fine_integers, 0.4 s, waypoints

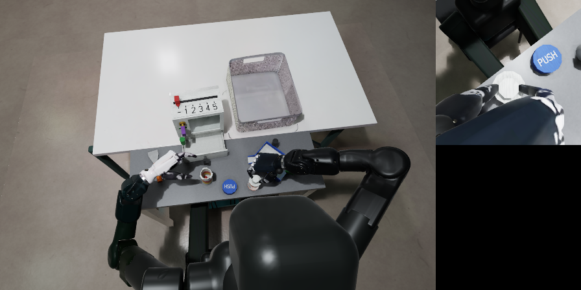R 319 -92 103, -38 28 -88, 59 81 0, 25, tips -15 82 173, -17 132 182, -23 96 122, -42 99 120, -60 102 115. L 365 145 185, -15 -91 -38, 84 -32 43, 64, tips -4 84 171, -7 162 180, 4 105 117, 24 109 118, 42 111 116. Camera 63 58 1043, 40 -1 -91, -8 -100 -2
31931,-9150,10320,-8201,-25371,-2045,2467,-1520,8212,17306,-1684,13192,18211,-2324,9592,12197,-4245,9933,11962,-6044,10182,11498,36458,14492,18496,18409,9106,-8054,6418,-415,8392,17080,-712,16184,17970,441,10505,11693,2402,10916,11769,4192,11139,11618

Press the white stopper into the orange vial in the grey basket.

32211,-9449,12517,-8274,-25388,-1907,0,-1522,8205,17308,-1684,13183,18208,-2324,9592,12197,-4244,9933,11962,-6044,10182,11498,36157,14309,17782,19435,8719,-6611,7005,-416,8415,17079,-705,16118,17977,441,10506,11693,2402,10916,11769,4192,11139,11618
